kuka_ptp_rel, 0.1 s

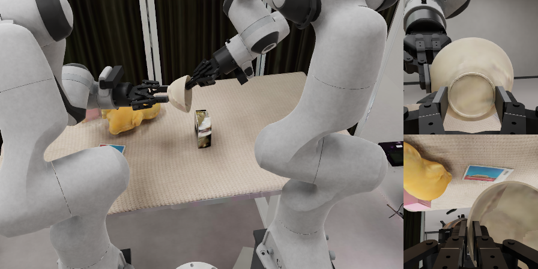R joints -27 3 29 -137 67 116 5, 472 -57 228, -1 84 -55, -100 2 6, 6. L joints 20 33 -17 -121 -68 80 105, 443 26 219, -31 -94 13, -95 31 2, 45. Camera -478 72 870, 74 -13 -66, -17 -99 0

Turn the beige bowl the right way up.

R: PTP_REL {A1 0.01, A2 0.07, A3 -0.04, A4 -0.02, A5 0.09, A6 -0.05, A7 0.08}
R: GRIP(0.1)
L: PTP_REL {A1 0.02, A2 -0.03, A3 -0.02, A4 -0.03, A5 -0.05, A6 0.07, A7 0.04}
L: GRIP(35.2)
